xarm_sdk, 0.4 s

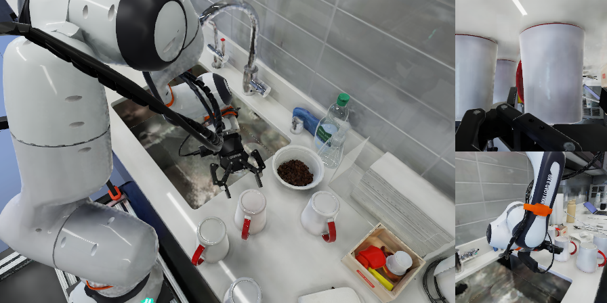R 352 2 81, -24 -87 -42, 96 -27 0, 88. Camera 90 -270 805, 34 47 -82, 81 -59 0
arm.set_servo_cartesian([352.2, 2.3, 81.0, 179.9, 65.0, 74.5])
arm.set_gripper_position(849)

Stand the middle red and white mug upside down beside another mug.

arm.set_servo_cartesian([356.6, 28.6, 168.4, 179.8, 65.4, 74.5])
